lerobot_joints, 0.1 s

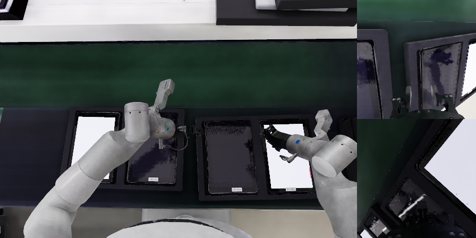R joints -19 35 12 -125 135 26 -76, 340 -250 89, 41 31 -85, -66 -55 -52, 0. L joints -23 24 41 -110 -135 38 78, 341 -18 94, 11 -54 -84, 3 -84 54, 36. Camera 147 1 855, 31 3 -95, 1 -100 -3
{"right_j1.pos": -19.3, "right_j2.pos": 34.6, "right_j3.pos": 11.9, "right_j4.pos": -125.3, "right_j5.pos": 135.3, "right_j6.pos": 26.3, "right_j7.pos": -75.9, "right_grip.pos": 0, "left_j1.pos": -23.0, "left_j2.pos": 23.9, "left_j3.pos": 40.9, "left_j4.pos": -110.0, "left_j5.pos": -134.5, "left_j6.pos": 37.5, "left_j7.pos": 78.0, "left_grip.pos": 51}

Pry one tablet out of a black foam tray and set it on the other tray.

{"right_j1.pos": -19.8, "right_j2.pos": 35.7, "right_j3.pos": 11.7, "right_j4.pos": -125.3, "right_j5.pos": 135.5, "right_j6.pos": 26.1, "right_j7.pos": -75.6, "right_grip.pos": 0, "left_j1.pos": -38.8, "left_j2.pos": 22.0, "left_j3.pos": 62.6, "left_j4.pos": -109.3, "left_j5.pos": -137.8, "left_j6.pos": 20.0, "left_j7.pos": 79.6, "left_grip.pos": 51}
